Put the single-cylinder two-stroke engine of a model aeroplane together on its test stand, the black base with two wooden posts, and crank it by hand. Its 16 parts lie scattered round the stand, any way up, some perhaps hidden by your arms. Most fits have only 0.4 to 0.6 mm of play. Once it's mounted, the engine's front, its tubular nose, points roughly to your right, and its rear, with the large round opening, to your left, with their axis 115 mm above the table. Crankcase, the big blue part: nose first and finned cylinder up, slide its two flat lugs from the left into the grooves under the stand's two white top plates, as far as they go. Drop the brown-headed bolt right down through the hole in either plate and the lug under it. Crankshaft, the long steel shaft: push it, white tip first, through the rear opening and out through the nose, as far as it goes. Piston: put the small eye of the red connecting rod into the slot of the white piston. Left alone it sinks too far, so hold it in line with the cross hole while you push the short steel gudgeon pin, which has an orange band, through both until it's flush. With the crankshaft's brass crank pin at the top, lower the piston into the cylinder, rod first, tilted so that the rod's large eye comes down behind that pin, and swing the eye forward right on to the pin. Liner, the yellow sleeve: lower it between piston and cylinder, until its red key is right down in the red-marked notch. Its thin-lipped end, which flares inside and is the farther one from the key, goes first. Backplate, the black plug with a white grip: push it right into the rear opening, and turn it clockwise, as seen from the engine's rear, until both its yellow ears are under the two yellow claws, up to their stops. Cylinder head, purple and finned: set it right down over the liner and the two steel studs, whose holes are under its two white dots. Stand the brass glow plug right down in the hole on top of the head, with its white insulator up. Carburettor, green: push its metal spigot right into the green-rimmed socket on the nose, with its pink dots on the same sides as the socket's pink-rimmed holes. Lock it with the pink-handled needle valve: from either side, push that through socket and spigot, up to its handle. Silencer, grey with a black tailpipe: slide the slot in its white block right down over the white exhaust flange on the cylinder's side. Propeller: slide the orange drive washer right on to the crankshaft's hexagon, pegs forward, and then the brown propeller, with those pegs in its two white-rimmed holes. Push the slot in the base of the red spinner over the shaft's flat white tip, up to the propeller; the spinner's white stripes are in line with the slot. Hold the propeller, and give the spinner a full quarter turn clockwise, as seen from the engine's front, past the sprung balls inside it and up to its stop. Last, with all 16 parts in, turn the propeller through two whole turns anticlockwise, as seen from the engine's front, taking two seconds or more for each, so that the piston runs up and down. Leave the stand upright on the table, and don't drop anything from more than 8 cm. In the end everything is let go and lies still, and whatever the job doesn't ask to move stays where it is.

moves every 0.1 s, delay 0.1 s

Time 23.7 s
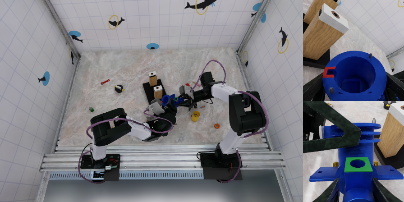C561 R526712367413550499499500600036 L513706368516518597571430501064

R515493494497499500500
R514491496
R516487500499500500500
R518482504500500501500 L498501500
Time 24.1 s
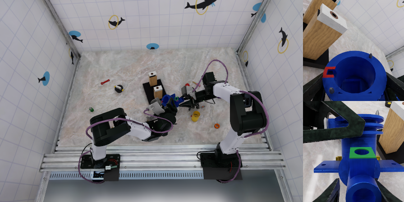C561 R529711366414551498498500600036 L514705368517518597570429500064

R515484504 L498502500
R510487502 L498502500
R504492498
R503493498
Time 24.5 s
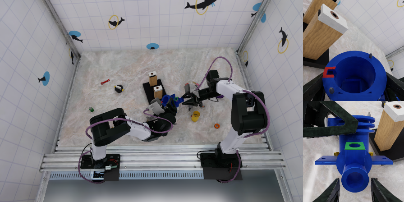C561 R533709368414551499498499600036 L513705368517518597571429500064

R502493500
R502493501
R502493502
R501495501
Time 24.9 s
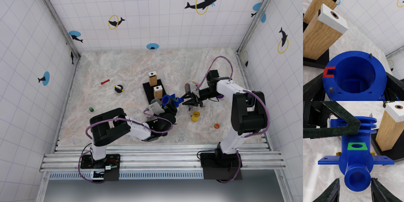C561 R533708367414551498498499600036 L513705368517518597571429500064

R500497499
hold
hold
hold
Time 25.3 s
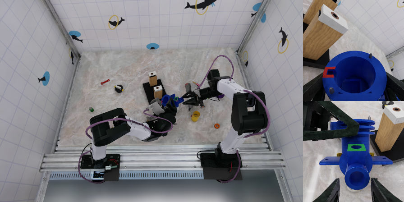C561 R533707367414550498498500600036 L513705368517518597571429501064

hold
hold
hold
R508491497498499503500 L496497503498499510490
R516481494495498507500 L492494506496498519490
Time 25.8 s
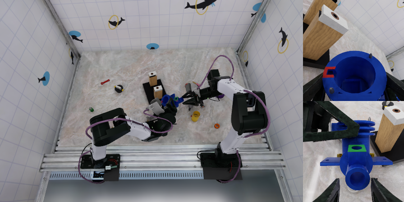C561 R533707367413550498498500600036 L513705368517518597571430501064

R517475506496499509500 L490468511496497520490
R512477515496500509500 L492440517498496517490
R499482531495499508500 L489418518501496513490
R490484545494499508500 L484411516502497512490
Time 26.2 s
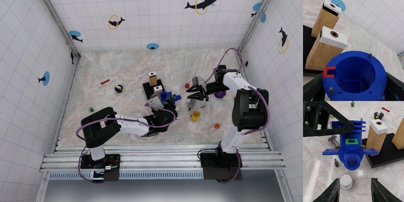C561 R539698373410543500499498600036 L510696371511523597580441505064

R483486559496499507500 L473429517501496519490
R479489563496498507500 L466447520499494525490
R477493552496498506500 L460469529498492531490
R478497541495498505500 L457481535497490533490
